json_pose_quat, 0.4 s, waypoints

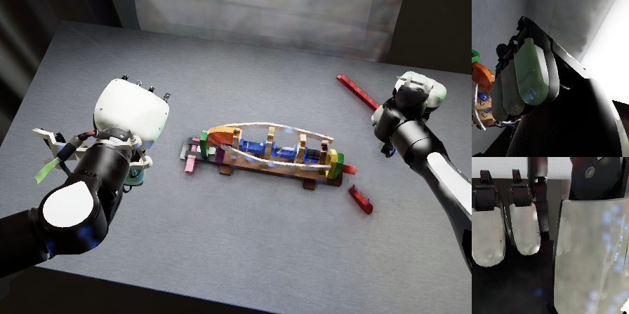R 623 -262 14, 34 37 -87, -74 68 0, 34, tips 39 103 69, 42 46 78, 24 77 -1, 40 74 -13, 55 71 -26. L 402 215 188, 17 -4 -99, 98 -10 17, 88, tips 14 -131 84, 17 -18 93, 15 -74 14, 32 -73 3, 49 -72 -7. Camera 152 16 750, 40 6 -92, 14 -99 0
{"right": {"position": [0.623, -0.262, 0.014], "rotation": [0.236, -0.388, 0.885, 0.106], "gripper": 0.034, "thumb": [0.039, 0.103, 0.069], "index": [0.042, 0.046, 0.078], "middle": [0.024, 0.077, -0.001], "ring": [0.040, 0.074, -0.013], "little": [0.055, 0.071, -0.026]}, "left": {"position": [0.402, 0.215, 0.188], "rotation": [0.071, 0.742, 0.665, 0.049], "gripper": 0.088, "thumb": [0.014, -0.131, 0.084], "index": [0.017, -0.018, 0.093], "middle": [0.015, -0.074, 0.014], "ring": [0.032, -0.073, 0.003], "little": [0.049, -0.072, -0.007]}}

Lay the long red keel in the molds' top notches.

{"right": {"position": [0.625, -0.261, 0.010], "rotation": [0.237, -0.389, 0.884, 0.105], "gripper": 0.031, "index": [0.042, 0.046, 0.077]}, "left": {"gripper": 0.094, "index": [0.017, -0.019, 0.093]}}
